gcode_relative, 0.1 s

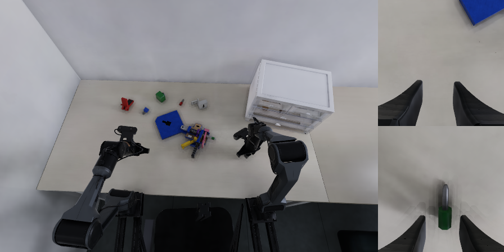R 253 -277 22, -16 -9 -98, 53 -85 -1, 32. L 215 275 164, 38 -4 -92, -11 -99 0, 29. Camera -93 13 992, 46 2 -89, 3 -100 -1

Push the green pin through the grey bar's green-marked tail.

T1 G91 G1 X-0.9 Y-0.5 Z-3.0 A0.0 B0.0 C0.0 S33.4
T2 G91 G1 X0.0 Y0.0 Z0.0 A0.0 B0.0 C0.0 S29.1
